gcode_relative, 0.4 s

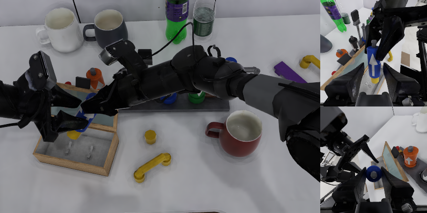R 303 134 176, -3 88 -48, 77 -29 -56, 36. L 288 168 160, 22 -69 -69, -91 -40 11, 49. Camera -23 -13 719, 50 3 -86, 2 -100 -2

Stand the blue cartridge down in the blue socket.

T1 G91 G1 X0.9 Y0.1 Z-2.4 A-0.3 B0.3 C0.2 S22.3
T2 G91 G1 X-6.7 Y14.0 Z15.9 A-2.5 B5.4 C5.9 S43.5
